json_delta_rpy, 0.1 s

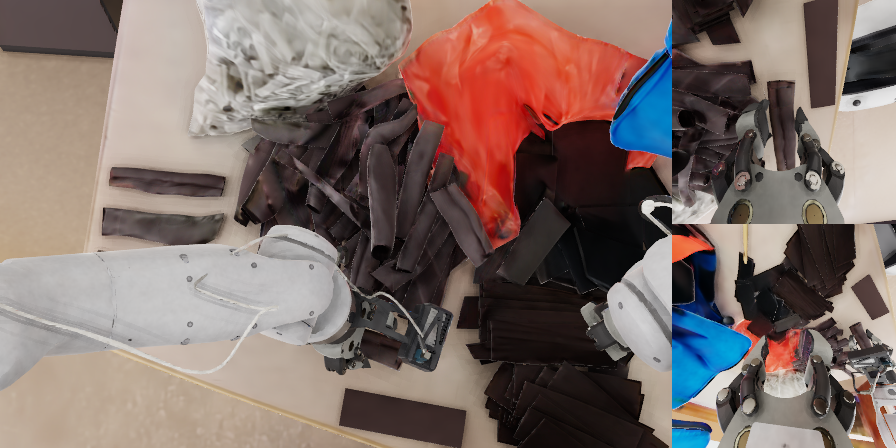R 381 -269 253, 10 -14 -99, -59 79 -17, 48. L 350 -18 61, -10 -36 -93, -97 25 0, 33. Camera 233 10 1123, 24 2 -97, 9 -100 0

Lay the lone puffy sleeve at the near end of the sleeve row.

{"left": {"position": {"x": 0.7, "y": 24.4, "z": 3.2}, "rotation": {"roll": 0.0, "pitch": 0.0, "yaw": 1.1}, "grip": 0.00}}
